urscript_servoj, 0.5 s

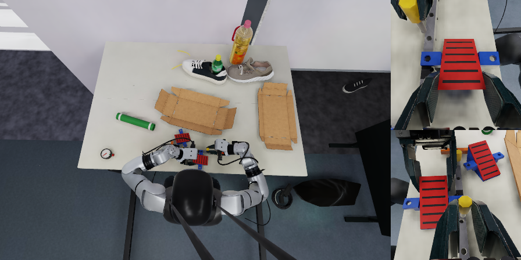R joints -18 -49 12 -14 25 23 67, 238 -62 70, 5 88 -47, 100 -6 0, 13. L joints -40 51 -47 -33 -31 48 -41, 196 -1 33, -2 -71 -71, -100 4 -1, 46. Camera 14 4 1000, 33 0 -95, 6 -100 2
servoj([-0.3184, -0.8545, 0.2167, -0.2529, 0.4442, 0.4069, 1.1701]) # right
rq_move(213) # right
servoj([-0.6969, 0.8988, -0.8259, -0.5734, -0.5331, 0.8392, -0.7186]) # left
rq_move(111) # left

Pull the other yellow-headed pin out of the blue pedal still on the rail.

rq_move(255) # right
servoj([-0.6948, 0.9006, -0.8272, -0.5750, -0.5300, 0.8312, -0.7222]) # left
rq_move(67) # left
